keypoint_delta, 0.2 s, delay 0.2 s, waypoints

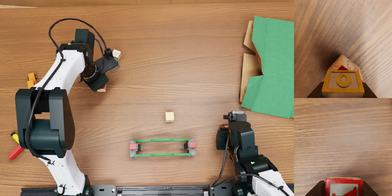R 264 857 181, 1 78 63, 100 0 -2, 29. L -185 831 347, 9 99 8, 64 0 -77, 29. Camera 882, -1 94 33, 100 1 0

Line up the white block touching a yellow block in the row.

R500500500516500500482500500 L521455491489500523514497500
